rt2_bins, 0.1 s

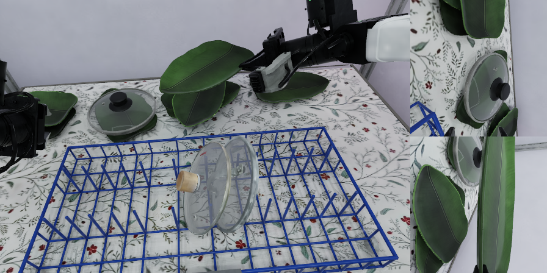R 530 -115 182, 38 83 -41, 26 33 91, 2. L 421 301 146, 76 5 -64, 64 -17 75, 36. Camera 37 -11 486, 69 -1 -73, -6 -100 -3

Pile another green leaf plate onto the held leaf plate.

0 128 128 128 128 128 128 255 131 137 123 128 128 129 157
